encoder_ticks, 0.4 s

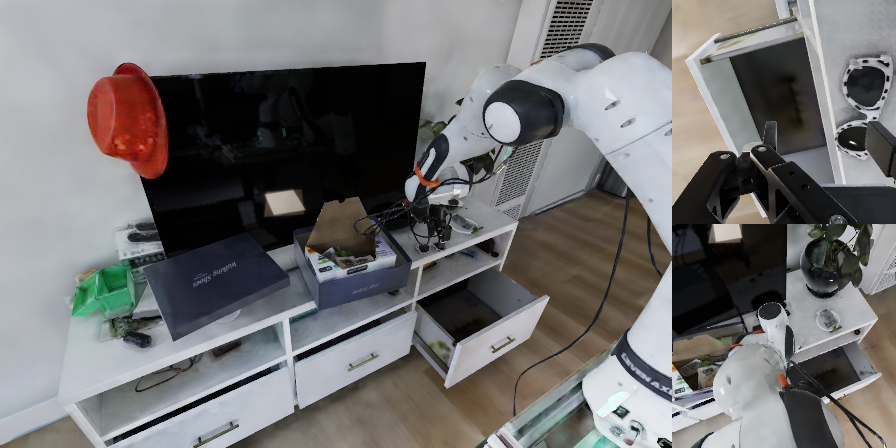R joints 15 50 -26 -103 19 148 86, 617 -140 578, -2 -15 -99, 97 -25 2, 66. Camera -40 615 1229, 74 -40 -53, -47 -88 1
2222,2615,1747,872,2264,3732,3031,66

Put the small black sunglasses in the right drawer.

2153,2713,1785,1062,2286,3643,3030,67
